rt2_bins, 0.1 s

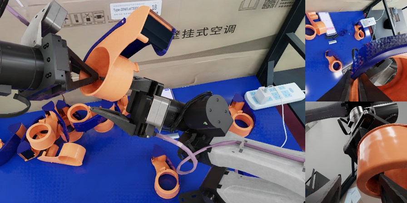R 124 11 438, 8 84 54, 62 -47 63, 48. L 146 28 464, 32 -69 -65, -35 -72 60, 7. Camera -123 -21 733, 59 -13 -80, -21 -98 0

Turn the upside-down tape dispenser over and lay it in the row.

0 129 128 127 128 128 128 123 129 129 128 129 128 129 255
